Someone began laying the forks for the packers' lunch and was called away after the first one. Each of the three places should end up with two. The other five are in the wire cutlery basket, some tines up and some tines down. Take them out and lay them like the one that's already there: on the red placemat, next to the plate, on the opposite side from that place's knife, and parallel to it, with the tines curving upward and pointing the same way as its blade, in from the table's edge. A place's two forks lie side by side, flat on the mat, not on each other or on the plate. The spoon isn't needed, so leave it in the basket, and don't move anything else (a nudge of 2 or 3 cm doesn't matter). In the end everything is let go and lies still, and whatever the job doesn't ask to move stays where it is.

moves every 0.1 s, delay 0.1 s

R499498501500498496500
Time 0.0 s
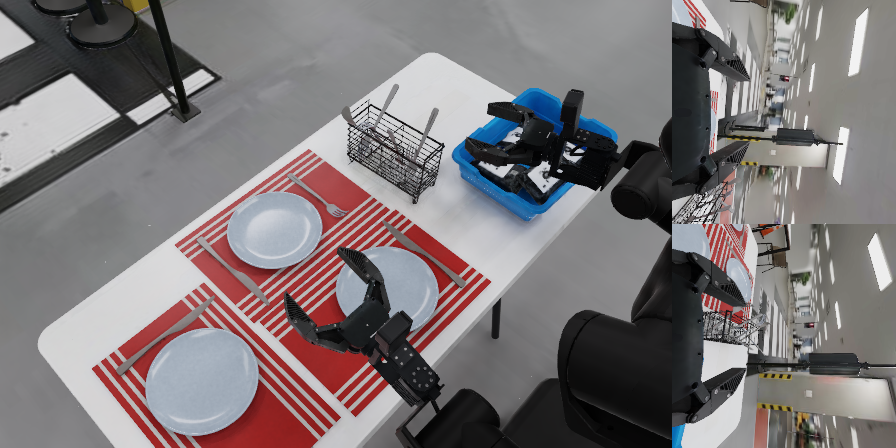C553 R562708465414509550551503586107e680701374 L486696376432477570573490567107e587700272

R498495502499496492500
R496488504499493488500e516493542
R494486504500492486500e514491553
R493484506501491484500
R492484506500491484500
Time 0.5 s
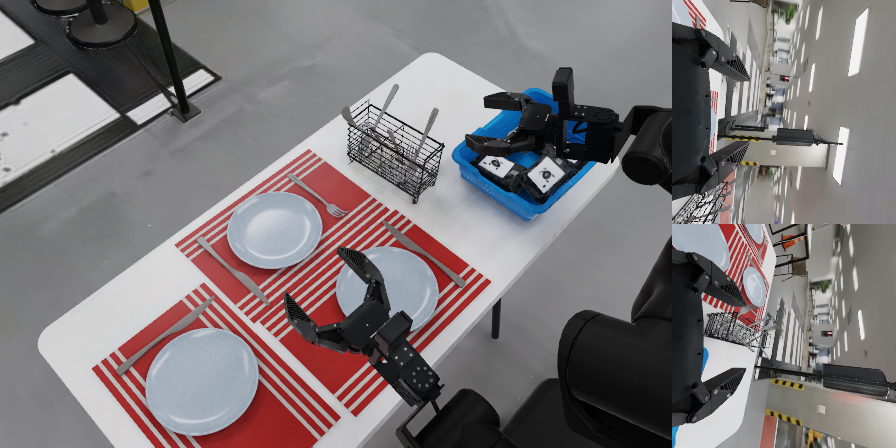C553 R560707465413531539540497592107e682698391 L486696376432477570573490567107e587700272

R491482509500491484500
R489484510500490483500
R487486510500490484500
R487489511500491484500
R487494510500491483500
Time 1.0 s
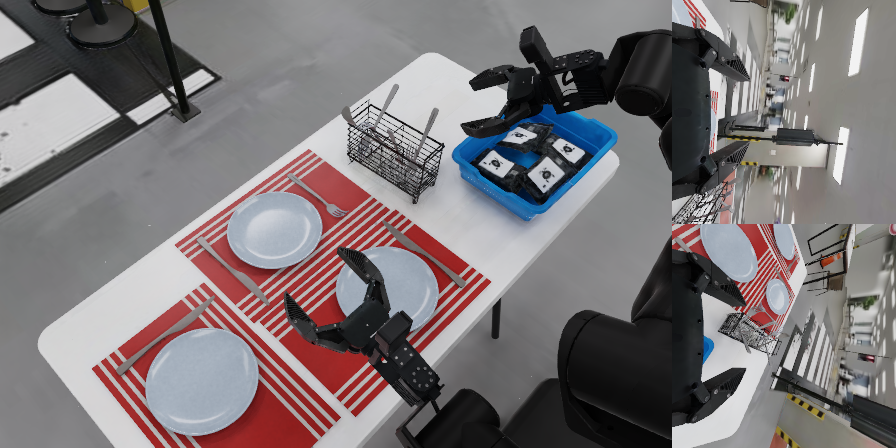C553 R556704468422558523521490597107e672688419 L486696376432477570573490567107e587700272

R487495511500490483500
R487498511500490483500
R488499512500491483500
R489501510500491483500
R490502511500491483500
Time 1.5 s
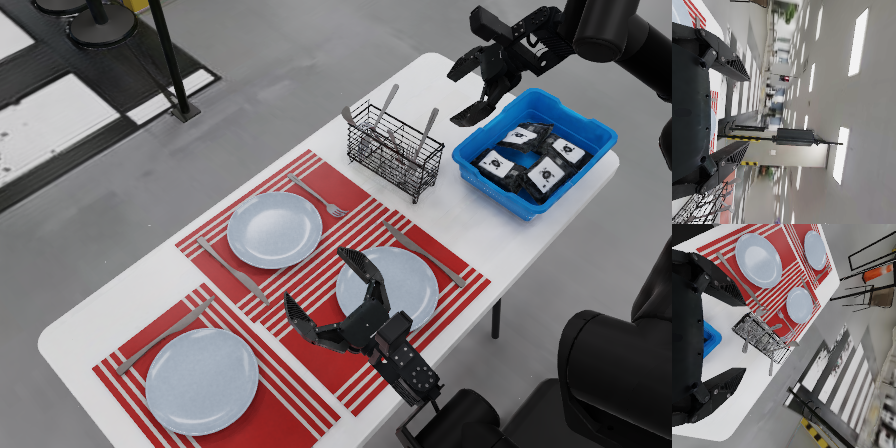C553 R550705471441580508500490599107e657668441 L486696376432477570573490567107e587700272

R491502511500491482500
R491502512500491482500e462446518
R490501512500492484500e462451511
R492499512501493486500
R494498509501496491500
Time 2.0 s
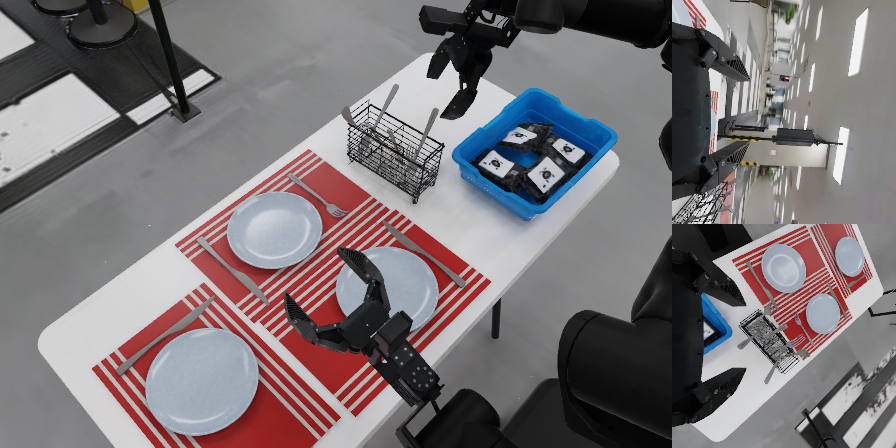C553 R546708475467594498482496598107e641647449 L486696376432477570573490567107e587700272

R495499506501497493500
R495500506500496492500
R495500504500496493500
R496499506501497494500
R497500505500497494500
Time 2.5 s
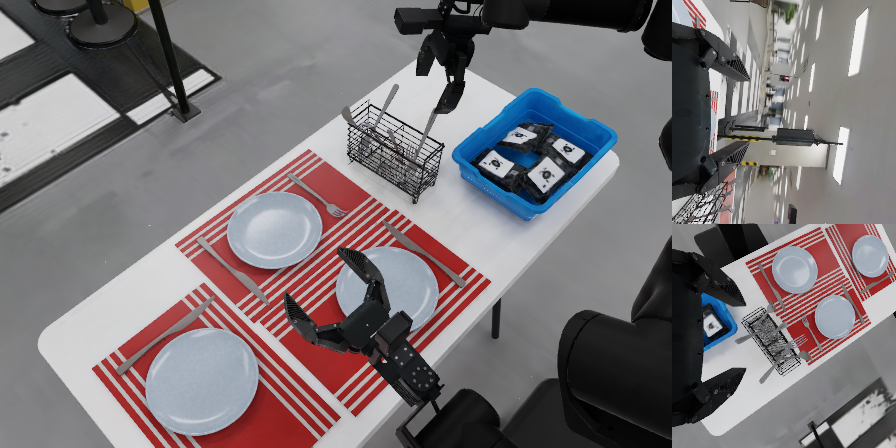C553 R544708477479598496475499597107e630639447 L486696376432477570573490567107e587700272

R496499504500498496500
R497498504501499497500
R499499502
hold
hold
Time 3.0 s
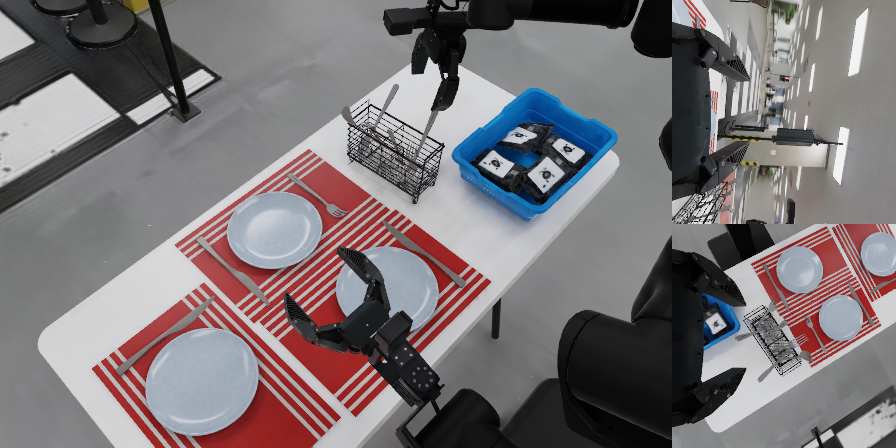C553 R543708478484599495473500596107e625637446 L486696376432477570573490567107e587700272

hold
R497499498499497503484
R494499496498494505484
R492501493497491507472
R490502490497489508479
R489502490497488510472
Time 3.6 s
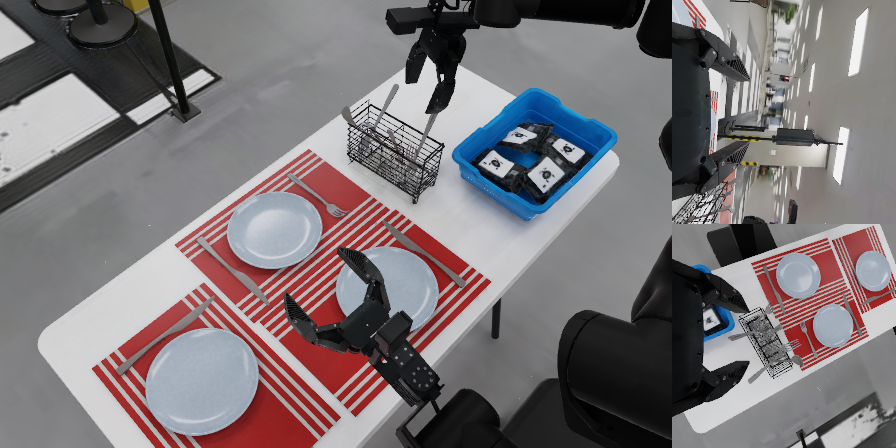C553 R540708475477597491463500593084e628638447 L486696376432477570573490567107e587700272

R489502489497488510481
R491502490497489509472
R491502491497490508480
R495502495498494505487
R497501496498496504486
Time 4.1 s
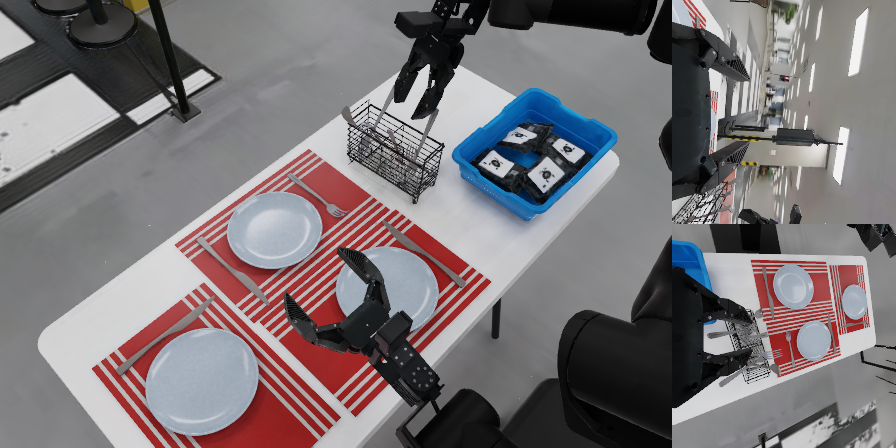C553 R534708470464591480445496583047e634642448 L486696376432477570573490567107e587700272

R495498495498495504489
R496499496498495504492
R497497498498495503500
R499496498498496503500
R500496500499498503500
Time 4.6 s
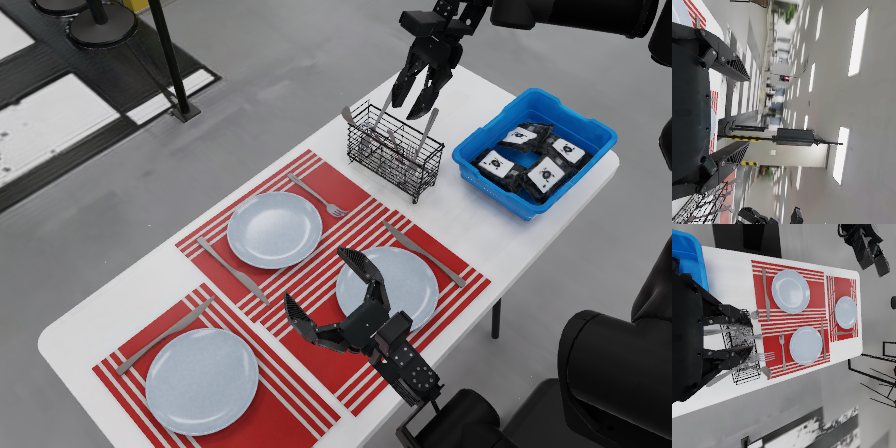C553 R532706468460588474438495578036e635643449 L486696376432477570573490567107e587700272

R501497500
hold
hold
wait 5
R495513496500498501500
R490524492
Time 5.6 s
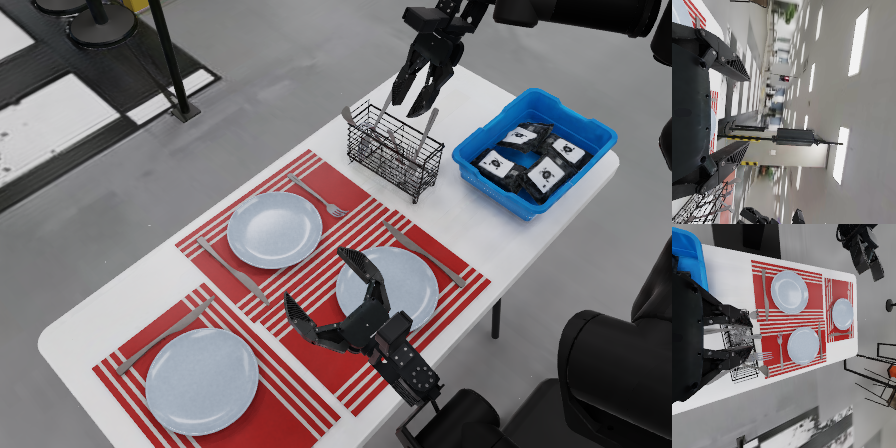C553 R532706468458587473436493577036e635644448 L486696376432477570573490567107e587700272

R489529490
R489526490
R492520494
R495515495
R497509498
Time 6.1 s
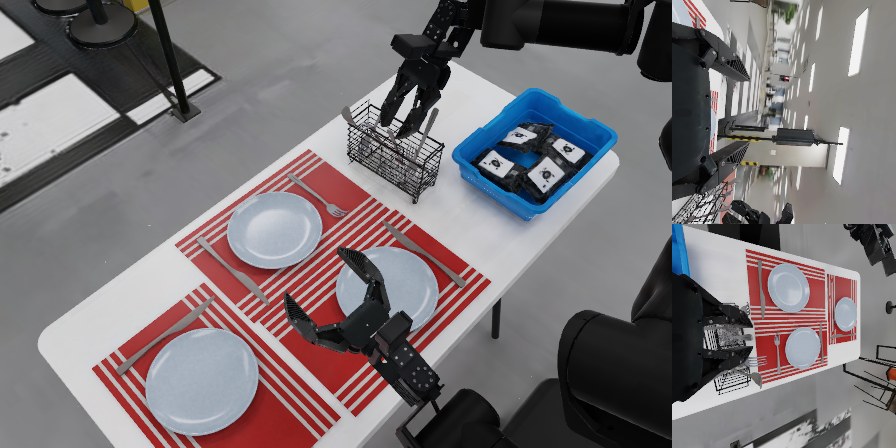C553 R527717464459587472436494577036e631649446 L486696376432477570573490567107e587700272

R498505498
R499503500501500500463
R500502500501500500463
R500502500500499500474
R501501501500500499486
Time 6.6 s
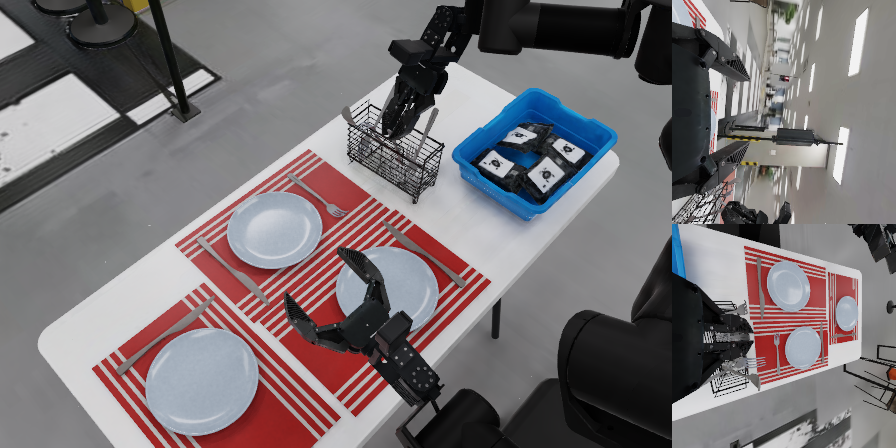C553 R526718464458587473436493576014e631650446 L486696376432477570573490567107e587700272

R501501500500500499486
R501501500501500500486
R499491499
R498481497
R495463496
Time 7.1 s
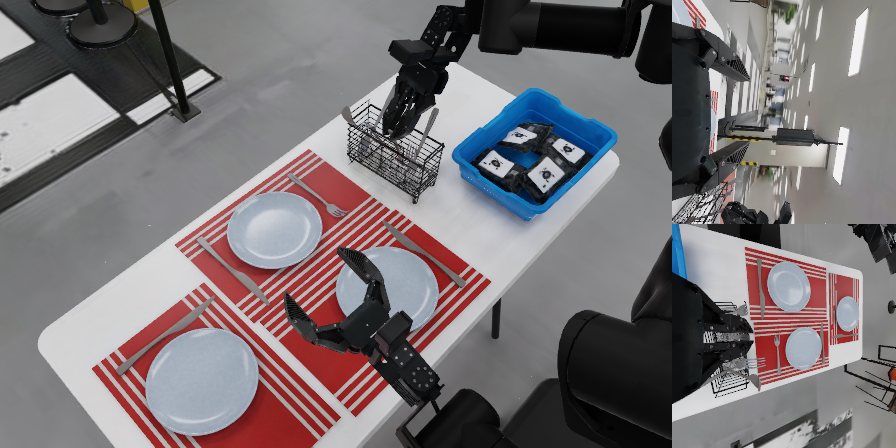C553 R527717463459587473436494576014e631648446 L486696376432477570573490567107e587700272

R492451495
R493445497
R496446499
R498446502
R497446501
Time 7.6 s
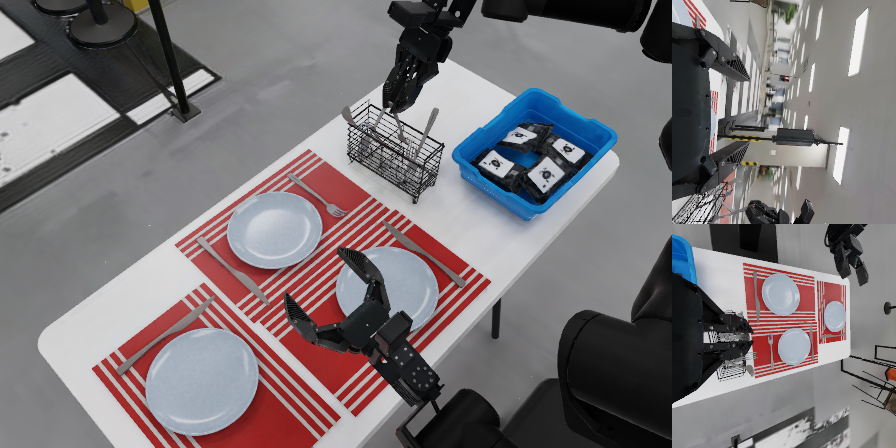C553 R526693462460587473436494576014e631640448 L486696376432477570573490567107e587700272

R497465501e496490500
R497485500e497499499
R498499497
R499500497
R499498498
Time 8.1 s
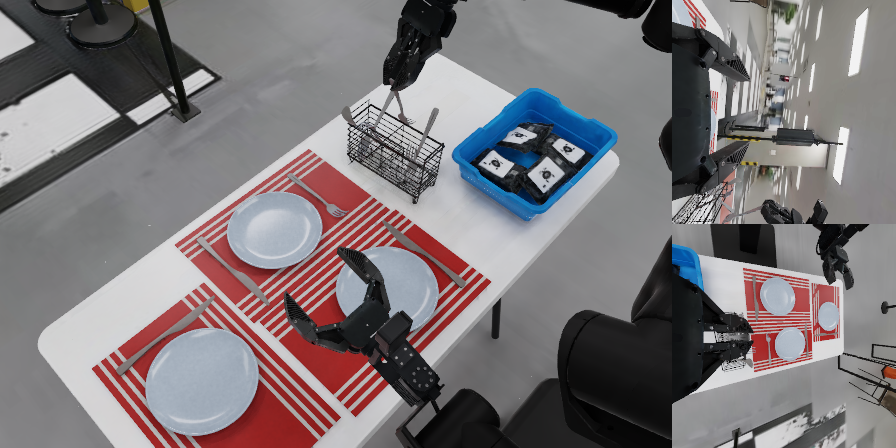C553 R525685462459587474436493576014e630636448 L486696376432477570573490567107e587700272

R499498499
R499498499
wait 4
R500492499502498500490
R500485498504495501490
R498484488506493502490 Le483497486
R499489479507492503490 Le478496482
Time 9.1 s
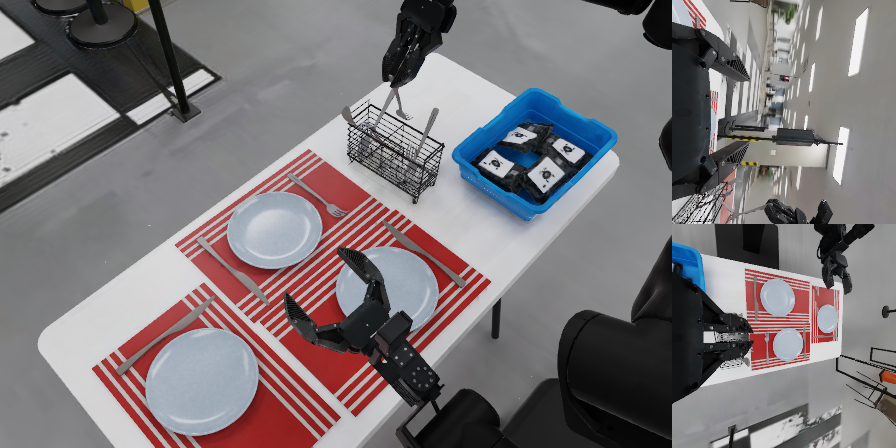C553 R525680460459588475432489572014e631635448 L485696375431477569572489568107e586699271

R498500472509491503490 L502501502
R499510471509491503490
R500519469508490502490 Le479495486
R500522471508490502490 Le474494483
R500523472509490502490 L502500502
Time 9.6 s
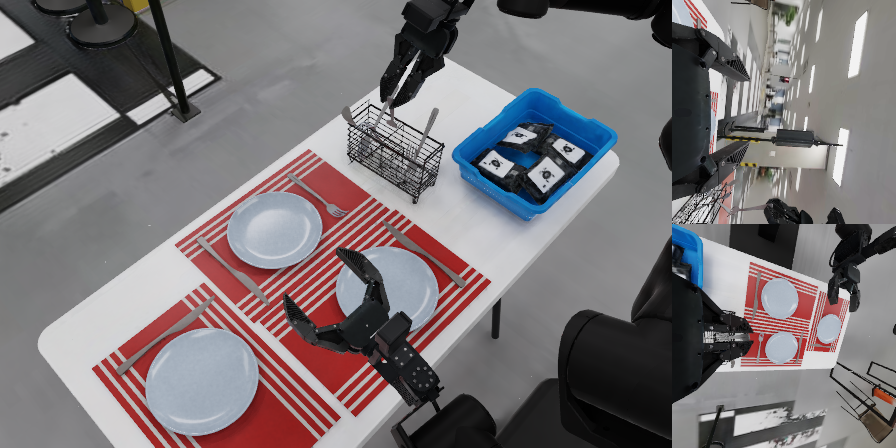C553 R523684445457588481422474557014e634636449 L486696376433477570573491567107e580698266

R500524472509490503490
R500524472508490503490
R501525473508490502490 Le484495490
R500525473508490502490 Le483495490
R500526472508490502490
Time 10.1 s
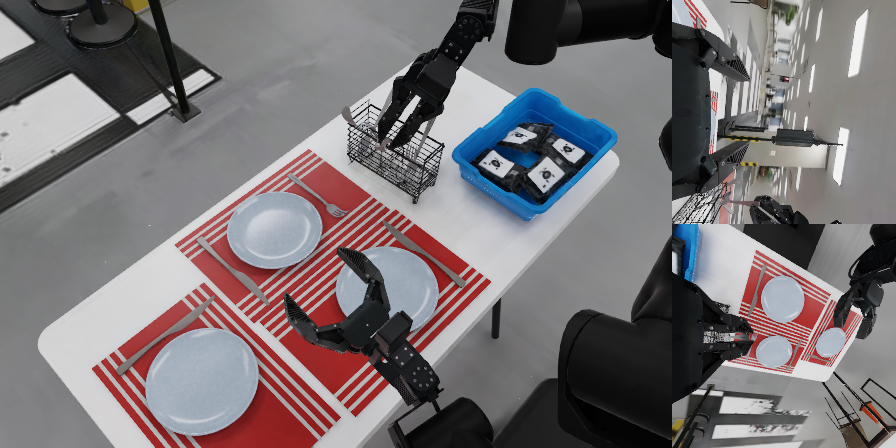C553 R522694432454588488416461537014e636641449 L486696376433477570573490567107e576697264

R500527472509490502490
R500526472509490502490
R500526472508490502490e495515496
R499526472508490502490e495515495
R500528471508490502490 L503496504498502500494
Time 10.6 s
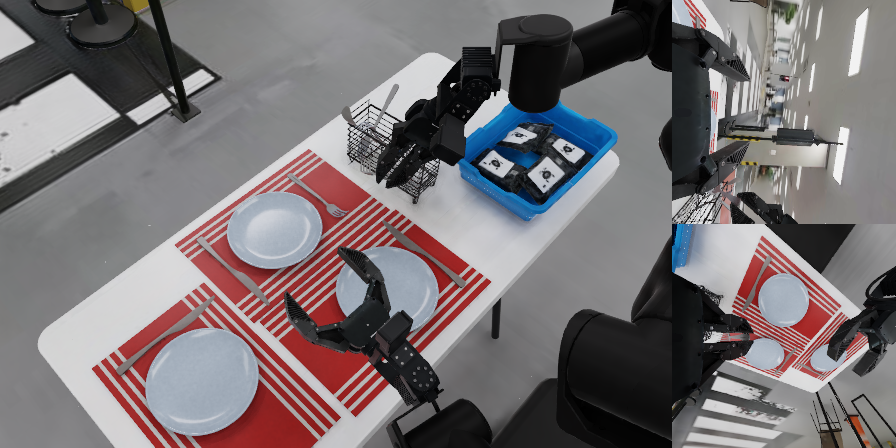C553 R520706419451587494413453516014e633646447 L486696376432477570573490567107e573696262

R500527471508490503490 L506492509496504500494e488494491
R500527472508490502490 L510487516495506501490
R501527472508490502490 L514486520494508501492
R500526472508490502490 L516485523493509501490
R501527472508490502490 L517485525492509502493
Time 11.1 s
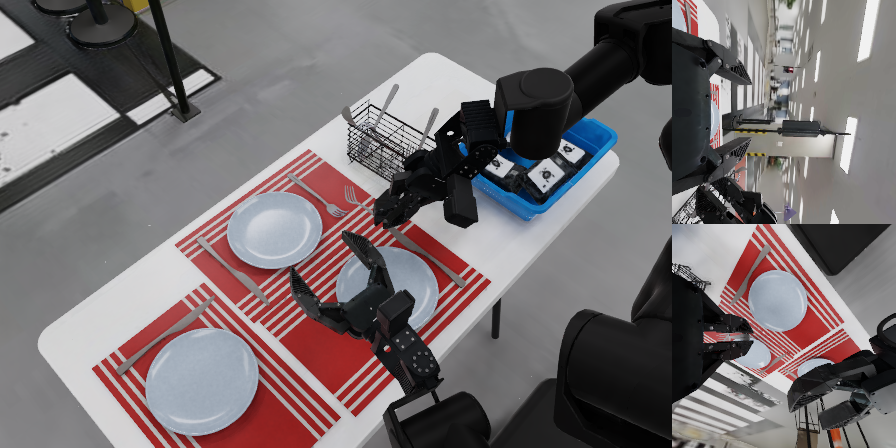C553 R519718405447585498416447493014e628650444 L491691384441484579580497560095e567694259

R500527473508490502490 L518487527493509502491
R501528473508490502490 L518489527493509501494
R500527473509490502490 L518491527492509501491
R501527473509490502490 L518491527493509501493
R500526473509490503490 L518494528493509501490
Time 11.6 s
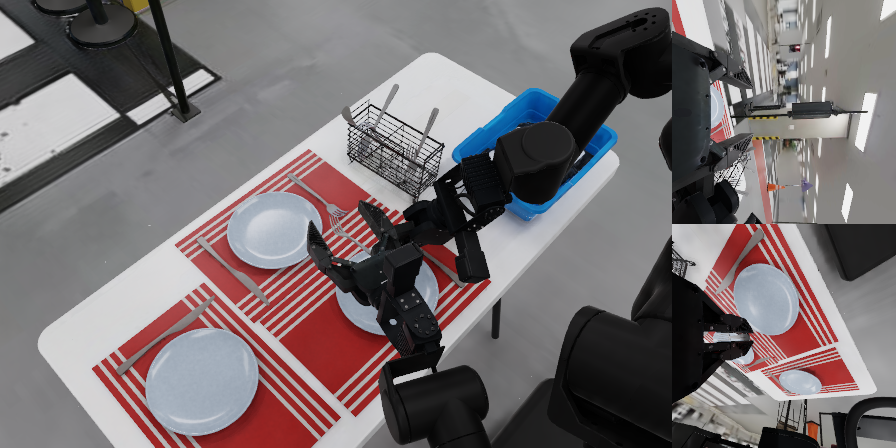C553 R518729392442581502422445470014e621654440 L499688397454496589588506546083e557693260

R500527474508491502490 L518495528493509502493
R500527473508491502490 L518496528493510502490
R500526474509490503490e487517483 L518497528493510501493
R501526473508491502490e489519482 L517498527493509501490
R502527472507492501490 L518499528493509502493
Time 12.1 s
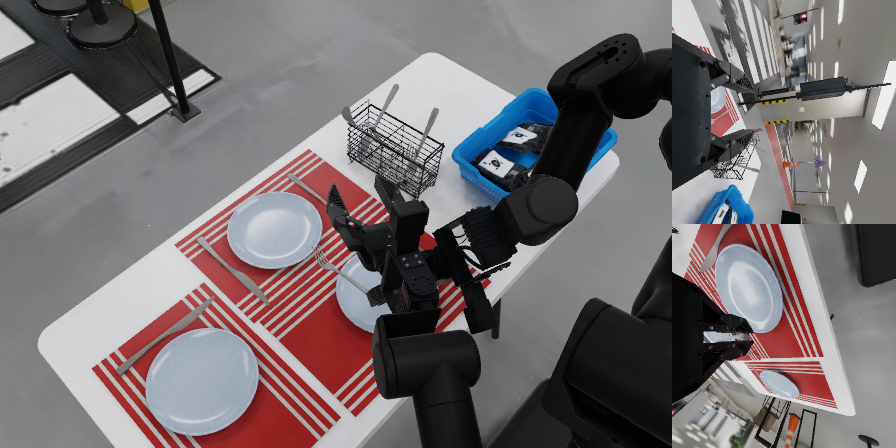C553 R517741379437577504432447449014e613660432 L508688412469508595595512530071e546693268

R500523471506493501490 L518501528492509502491
R500521473505494501490 L517501527492509502493
R499510476504496501490e496516484 L516502527493509501490
R500501479503497501490e499515488 L517503528493509501493
R500507487 L517505528493508501491
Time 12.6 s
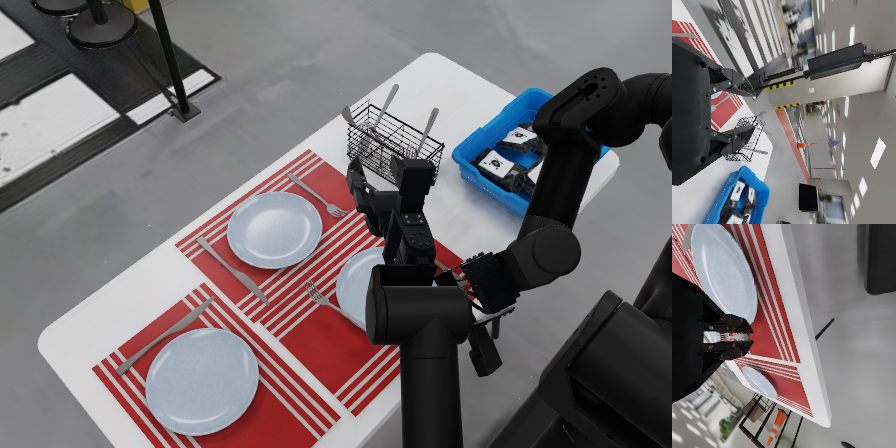C553 R516747366434575505439450439014e609667424 L517691425485522596598517512057e536693282

R501517495 L516504528493508501493
R501520501 L517506527492509501490
R502518500e511518494 L516506527493509501493
R502513500e512517495 L516507527493509501491
R503511501 L516509526492509502493
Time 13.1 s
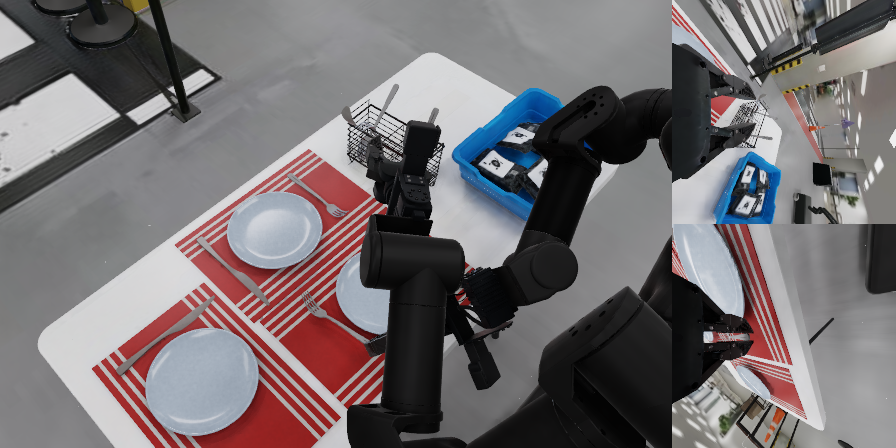C553 R516754365434575504439450438014e610673421 L526695439500535594598518493045e528691299

R501506501 L516508526492509502490
R500504500 L516509526493508501493
R500502499500500500514e508509498 L515510526493508501500
R500501499500500500512e509510498 L516512526492509501500
R501502501499501499509 L515512525492509502500
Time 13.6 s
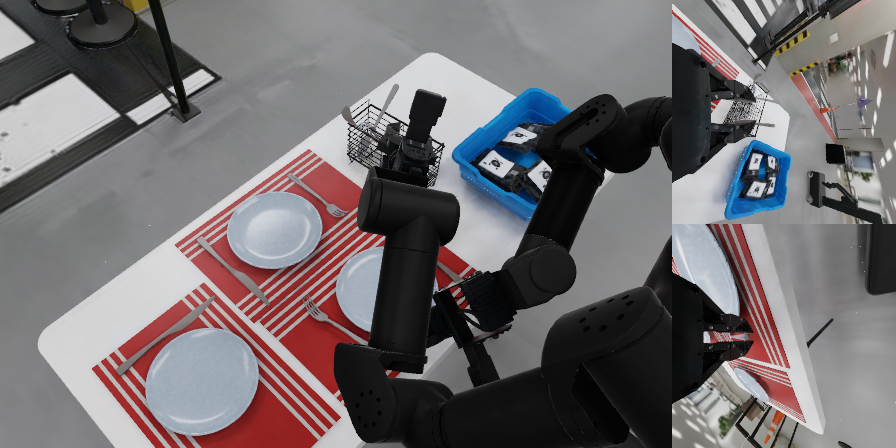C553 R516756365434575504439450438021e613676420 L534701451514548587595518475036e524685316

R501502501 L515512525492508502500
R501502502 L515513524493508501500
Re508508499 L515513524493507501500
R503495501e510507501 L513514523496503501500
R506491500 L514512522
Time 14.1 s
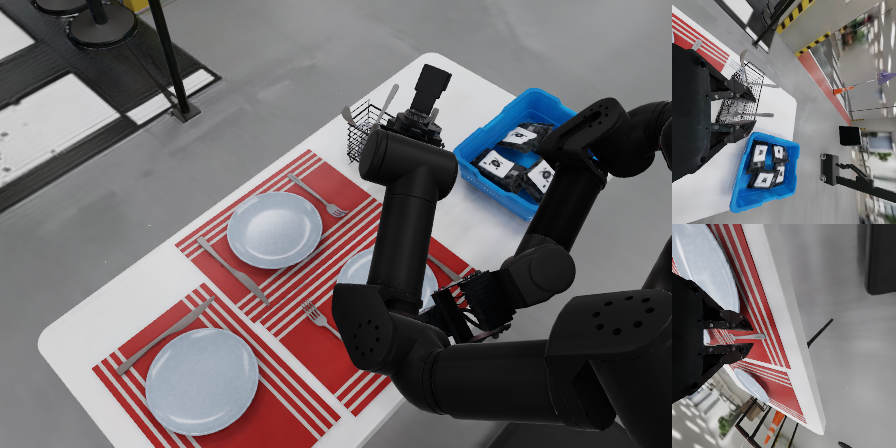C553 R517756365435576504438451439023e615677420 L542707464523558578591516462036e524678331

R508477498 L512514516
R510467499 L510512512
R506470500 L506508508
R506472500e510499508 L505506505e498495504
R508473501e511501508 L503505503e496494502
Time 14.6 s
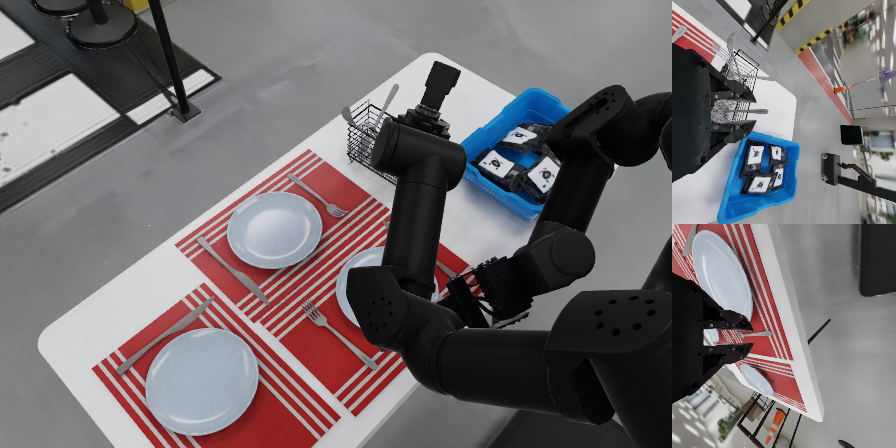C553 R521743365435576504438451438023e618675424 L547712469523557578591515462036e528678337

R508475499 L500505502
R506479499 L500505501
R502485501 L501504501
R501487502 L502502500
R502488502 L501502499e495496499
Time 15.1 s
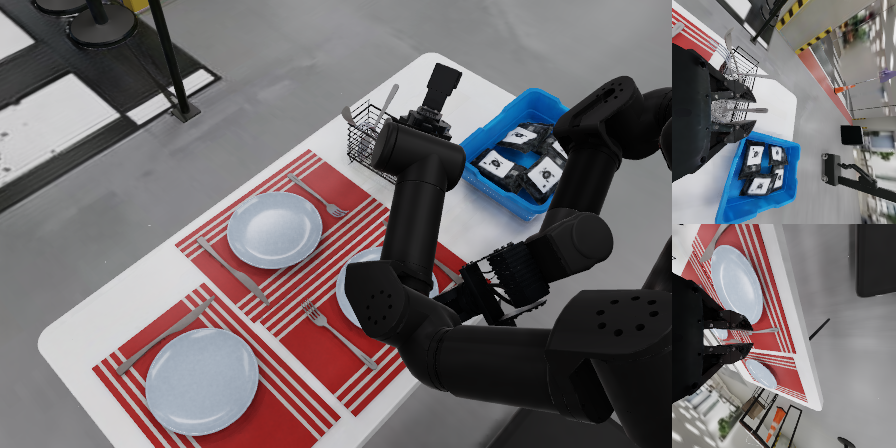C553 R525735364435576504438451439023e620674427 L547714470523558578591516462036e527676337

R501488501e506503501 Le494494499
R501490501e506504500 L497500499
R502492501 L498501498
R502491501 L499501498
R501491501 L499501498
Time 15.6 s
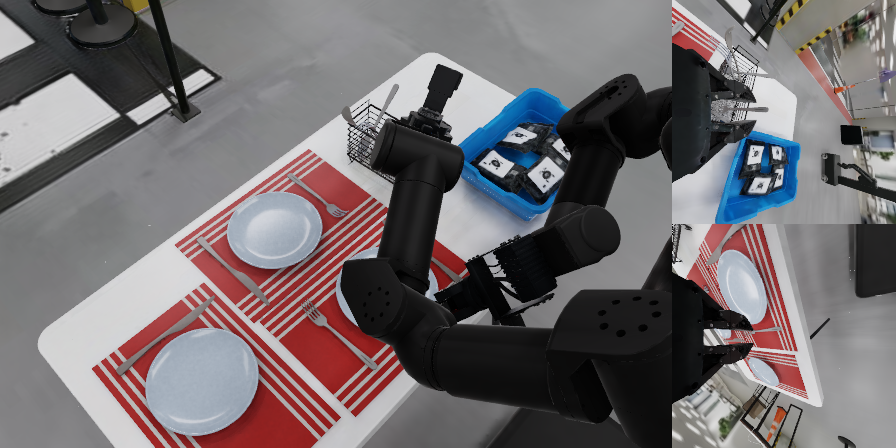C553 R526731364435576504438450439023e621674428 L547714469523558578591516462036e526675337

R500493501 L499501498
R499496502 L500502499
R498497502 Le496496500
R498497502 Le496496500
R498497502 L497500500
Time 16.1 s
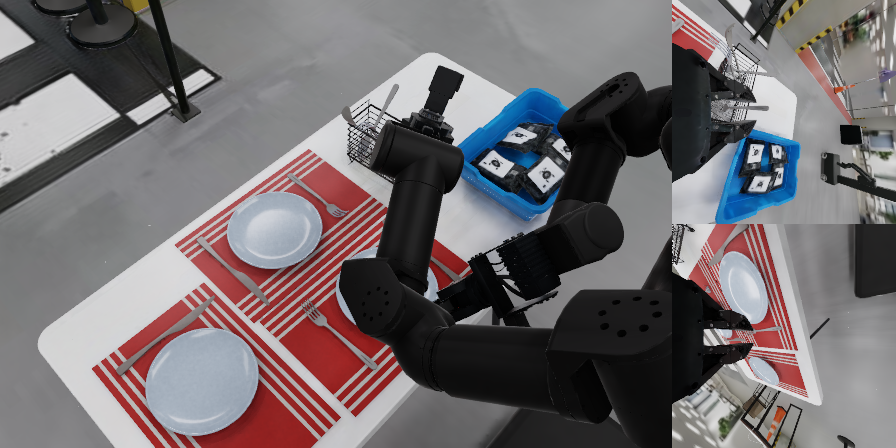C553 R527730364435576504438450439023e621674428 L548715469523558578591515462036e525675337

R499498502
hold
hold
hold
hold
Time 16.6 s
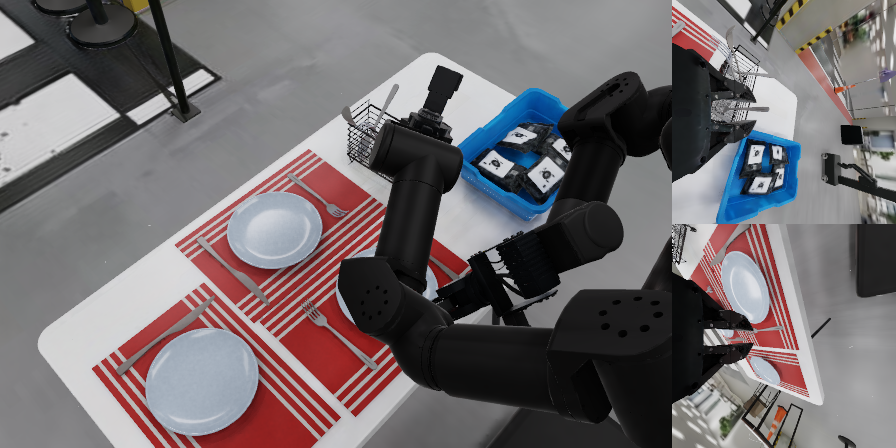C553 R526729364435576504439450439023e622674428 L547715469523558578591516462036e525675337

hold
L500508510
L500515520
L506518522
L508516521
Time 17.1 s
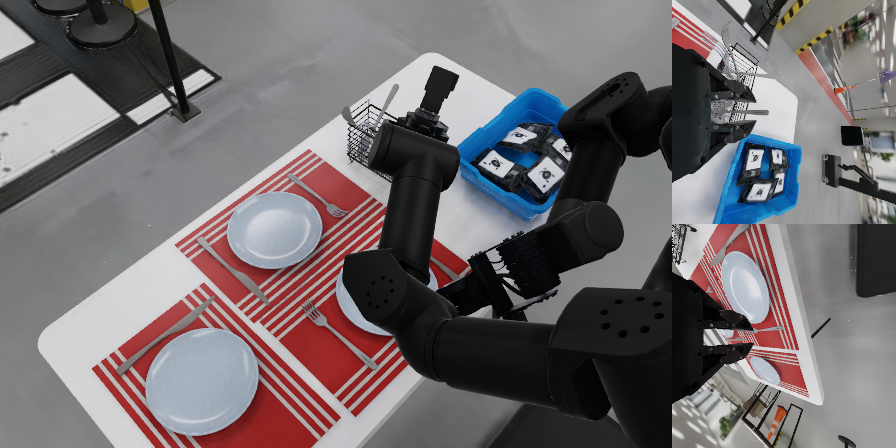C553 R526729364435576504439450439023e622674428 L547719475523558579591516462036e528674341

L507512516
L506508512
L504504507e501492508
L504502504e497492505
L500500502500501501464
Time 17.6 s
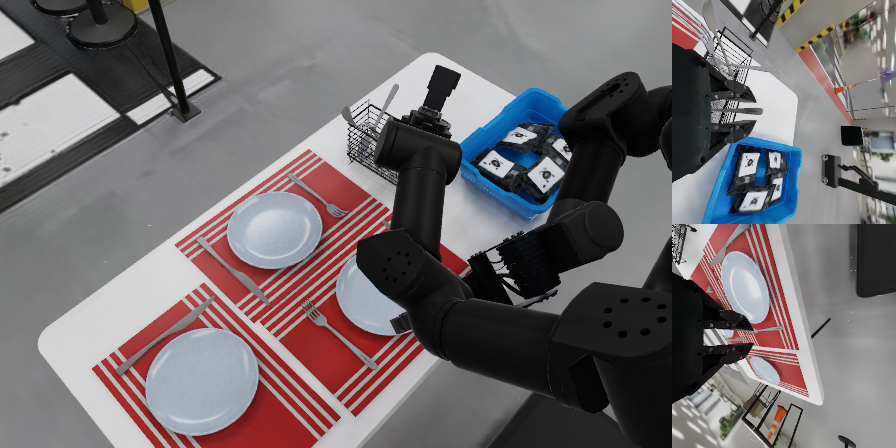C553 R526729364435576504439450439023e622674428 L549723481523558578591515462036e532672347

L499501500500500500464
L501500500500500500473
L501500500500500500488
L501500500500500500488
L501500500500500500488
L503490502
L505480504
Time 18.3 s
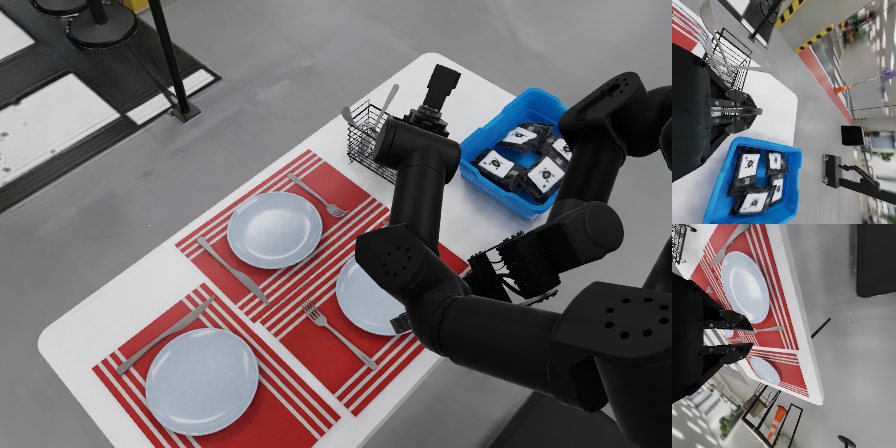C553 R526729364435576504439450439023e622674428 L549723480523558578591515462013e531670348

L506463508
L508451510
L506445508
L503446504
L501447502e488473506
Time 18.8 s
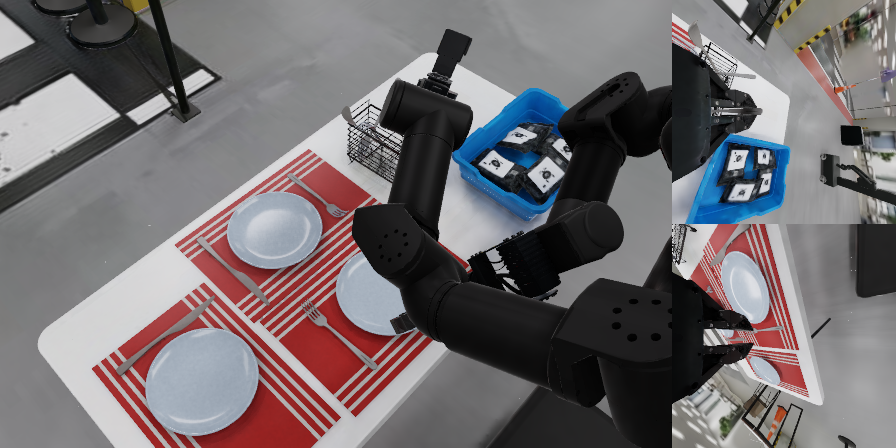C553 R526729364435576504439450439023e622674428 L552702483523558578591515462013e529663351

L499448502e488471506
L496467502
L498488501
hold
hold
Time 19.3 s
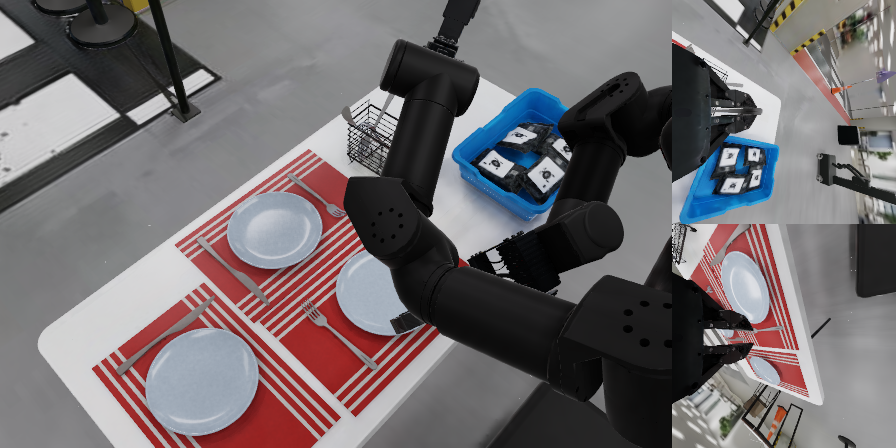C553 R526729364435576504439450439023e622674428 L551689483523558578591516462013e525654352

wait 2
L500492498500503502490
L499484497500505503490
L494477491500507505490
L491476483499508507490
L487481475499509508490
L488485471500510508490
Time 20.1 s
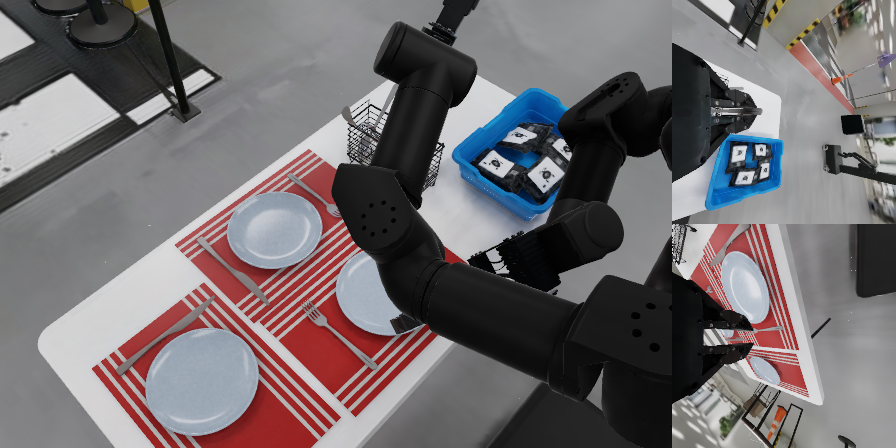C553 R526729364435576504439450439023e622674428 L550680476529561574583522449013e519648348

L486492469500509508490
L487494468500510508490e477484473
L487498467499510507490e479485472
Re504505498 L485500467499510508490
Re504505498 L487502468499510508490
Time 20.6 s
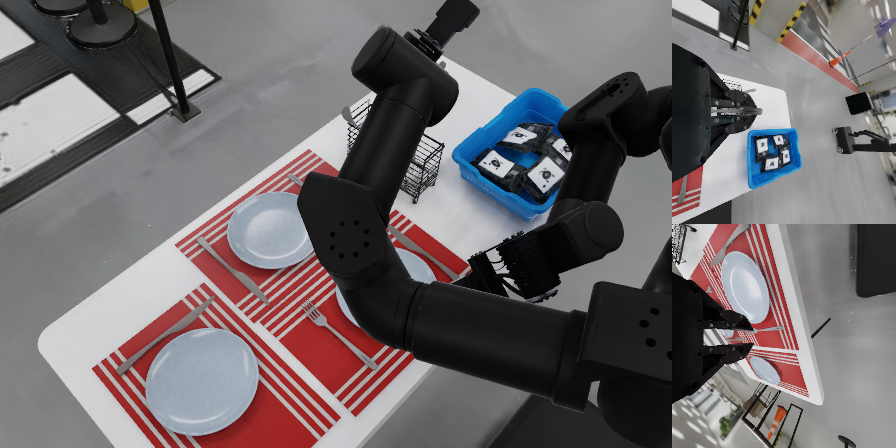C553 R526729364435576504439450438023e622674428 L543679461532566568571530437013e509642336

L488503467500510508490
L487505468500510507490
L487507467499510507490
L487507468499510507490
L488507468499510507490
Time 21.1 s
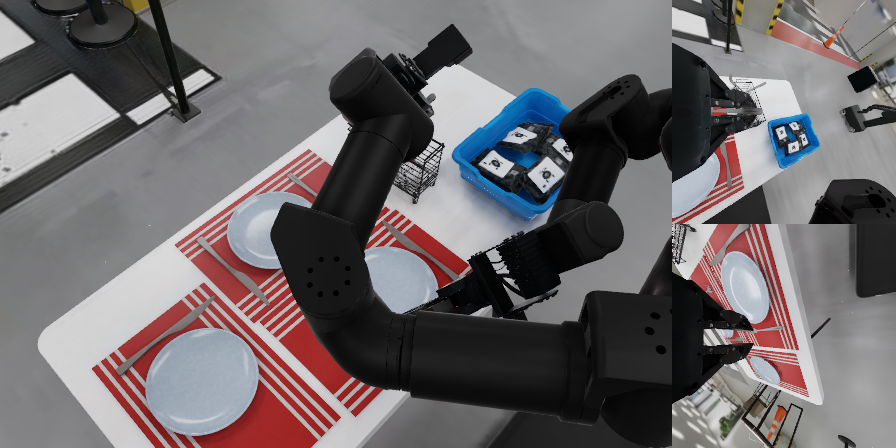C553 R526729364435576504439450439023e622675428 L537682442536572560552538423013e502639320

L487509468499510508490
L488510468499510508490
L488511468499510507490
L488511468499510507490
Re504505498 L487512468499510507490
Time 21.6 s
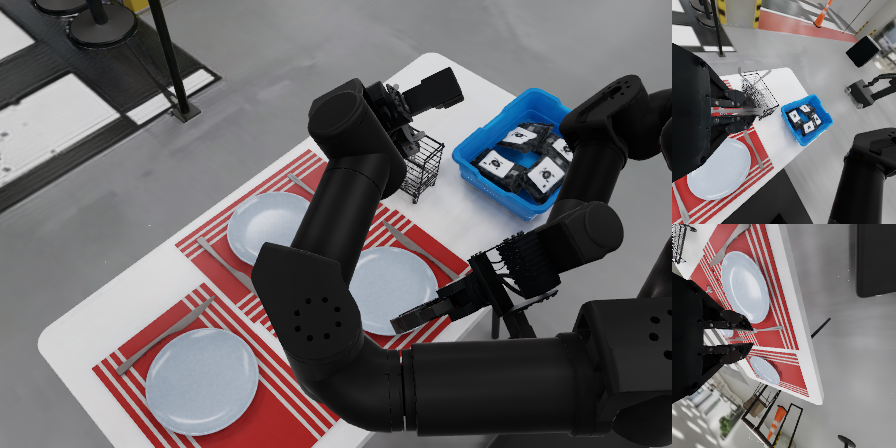C553 R526729364435576504439450439023e623676428 L530688425536578552532542415013e499637307

Re504505498 L488512469499510507490e499505477
L487513469499510507490e500506478
L489513469499510506490
L488514469499509507490
L489516469499510507490
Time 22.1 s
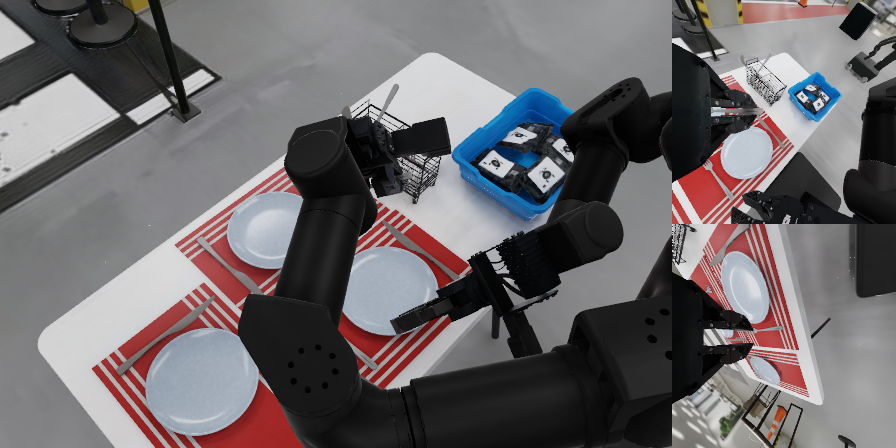C553 R526729364435576504439450439023e624676428 L524694410534583544510543411013e499638295

L489517469498510507490
L487517470498509507490
R502498506502498500500 L487517471499509507490
R505496512503496499500 L488519470499510507490
R505493520504494499500 L488520470498510507490
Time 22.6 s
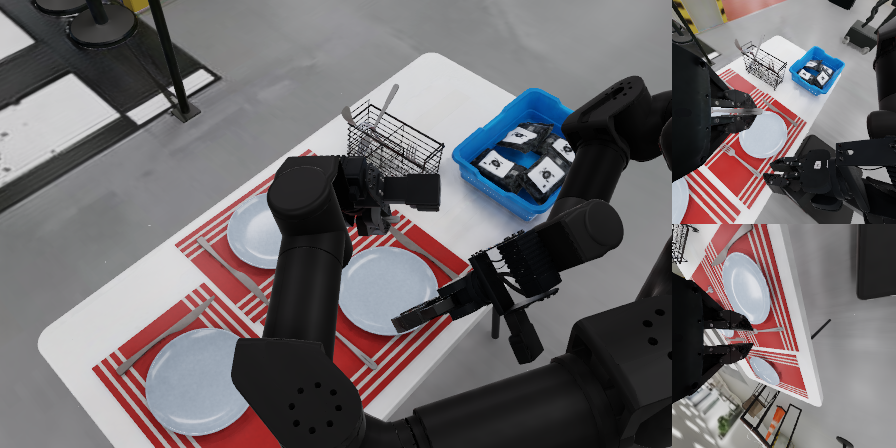C553 R528729366436576504440452436023e625674430 L519702394530588537487542410013e500638286

R505490525505493499500 L488520470498509507490
R504488530506492499505e515480521 L488520471498509507490
R503487530506492499505e515478520 L488520472498510506490
R502487531506493499506 L489521473499510506490e504507489
R501486531507492499500 L488522473499509507490e504507488
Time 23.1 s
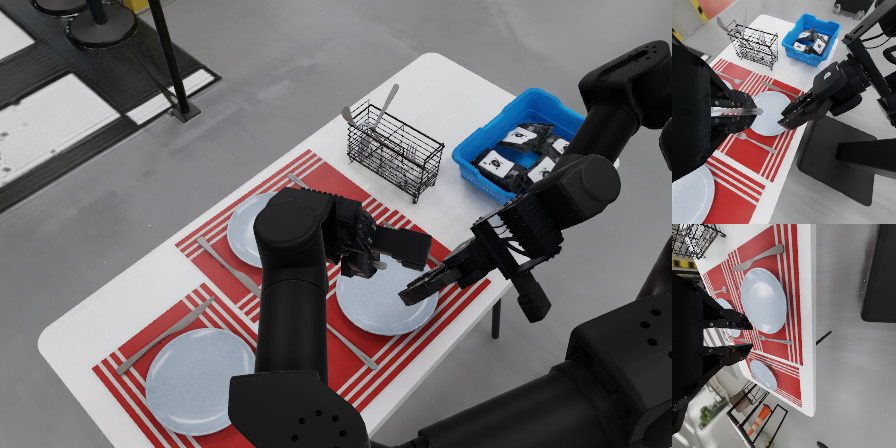C553 R531725379438578502449461424028e631664440 L513713379524593529466536413013e501639280

R500486532507492499500 L490523474499509507490
R499486532506492499500 L490523475499510507490
R499486532506492499500 L490525474498510506490
R498486533507492499500 L490526475498509506490
R498487533507492499505 L491528477498509507490
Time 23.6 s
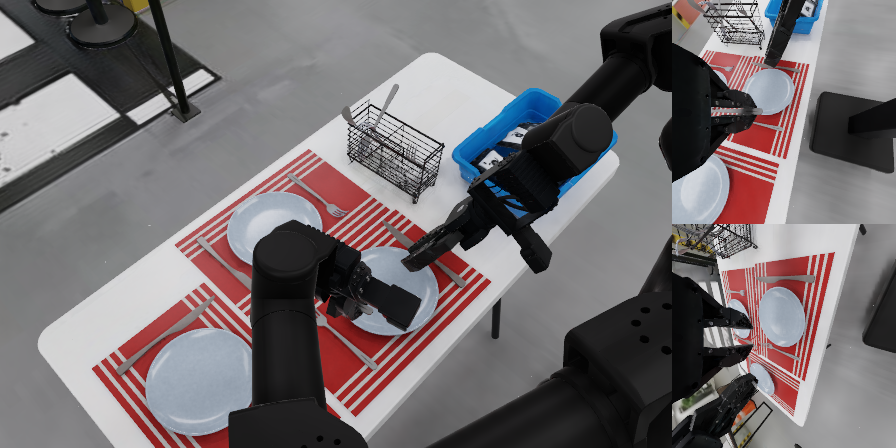C553 R532720394440580500461471413030e636651447 L508725367517596524447529421013e503641276

R497487533506493499505 L492529478498510507490
R497487532506493498505 L494530480499509506490
R497487532507492498500 L494531481499508505490
R497486532507492499500e504483504 L496532484498507504490
R497487532506493499500e504485503 L497531488498506504490
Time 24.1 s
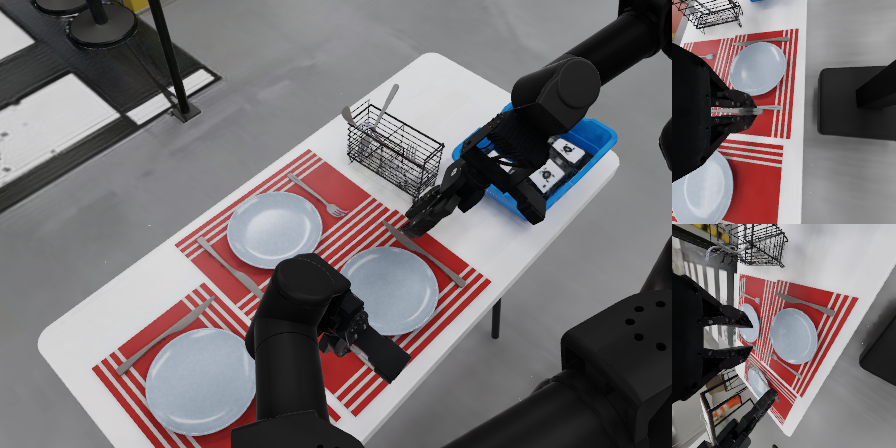C553 R532715409443582501474483405035e638640450 L504740357509598520432521429013e504643274

R496488531506493499500 L499529493499505503490
R496488532506492499500 L500528496499503502490
R496489532506492498506 L500525498
R497489533507492498506 L502523499e502514505
R496489531507492499506 L500519500e502513504
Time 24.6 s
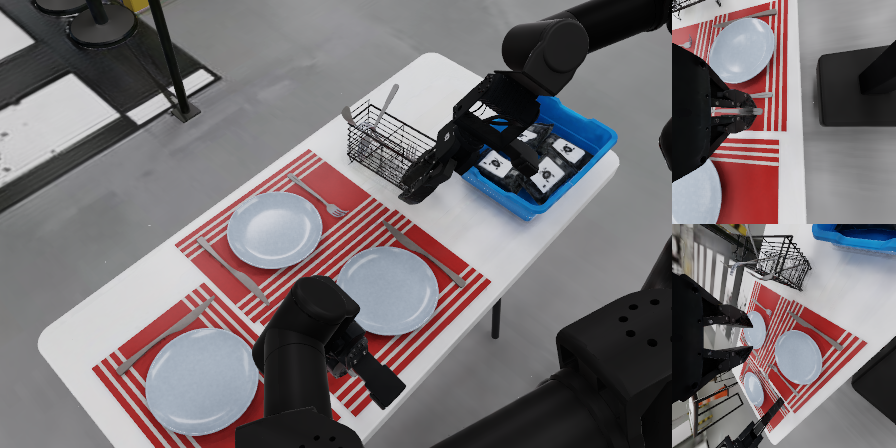C553 R530710424446584501488493401039e638632450 L503754355506598518428517433013e504647276

R496490531506492498500 L502516501
R496491530506492498500 L501511501
R495491530506493498500 L500508501
R496492530506492498500 L499505501
R495493530507492498500 L500504501
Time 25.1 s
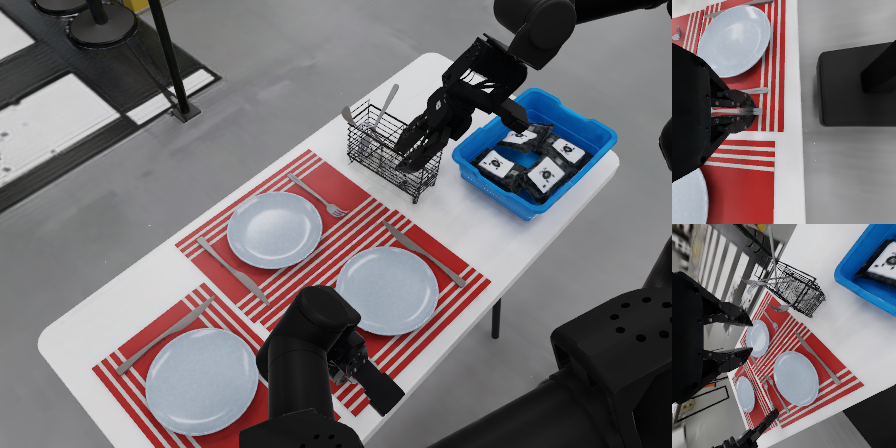C553 R529706439449586501504504400042e635626449 L504759355507598518428518433013e504651278

R495494530507492498500 L500502501500500500514
R495494529506492498500 L500501501500500500512
R495495530506492498500 L500501501500500500510
R495496530506492498500
R494499530506492498500
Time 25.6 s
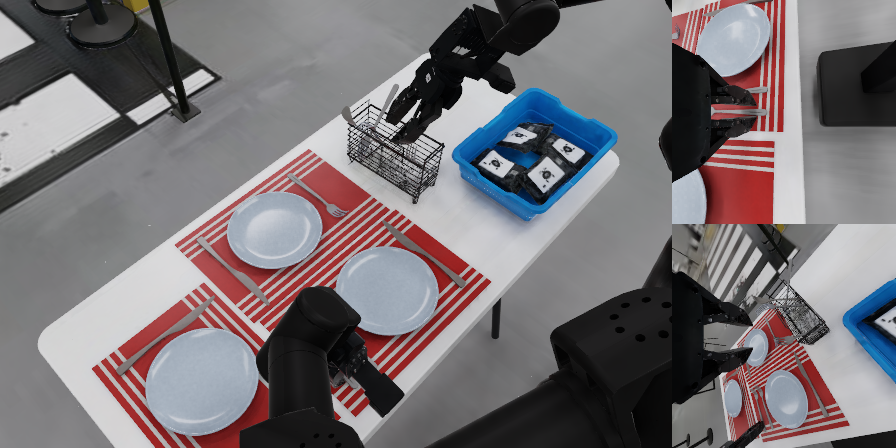C553 R526704453451587503518513402042e631621448 L504759355507598518428518433023e504651278

R493500530506493498500
R494503527506493498500 L499494500
R494505525506493498500 L499488499
R495507520504494498500 L499475497
R495507516503495498500 L497466497
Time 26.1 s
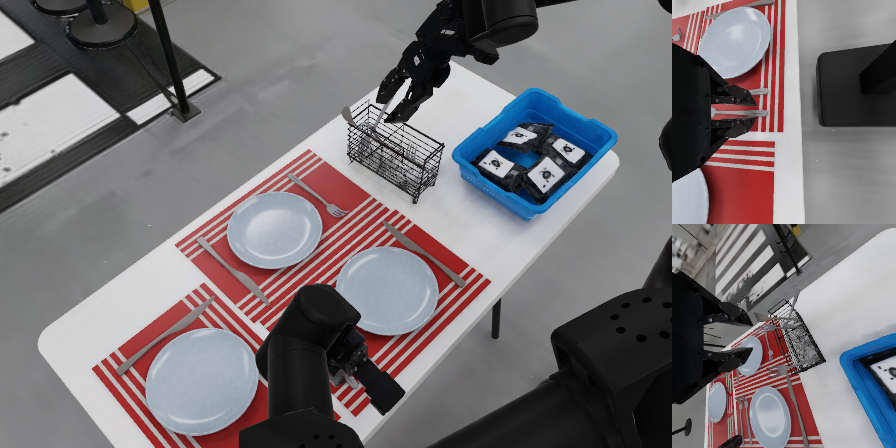C553 R523705467453588506531522408042e627620446 L504756355508598518428518432023e504650277

R497506510502497499500 L496470499
R498507506502498499500e496508499 L497472499
R498507503 L498471497
R497506501 L497472498
R498504501500498500500 L497478499
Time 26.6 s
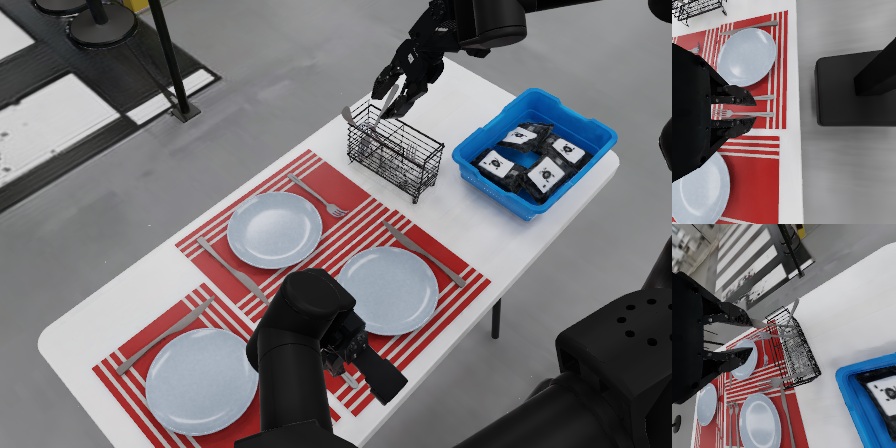C553 R521708472454589507535525410042e624622445 L503741353507598518428518432023e505644272

R499503501 L498486499
R500503500 L498488499
R500503500 L499488499
R500502499 L498488499
R500502499 L499490499
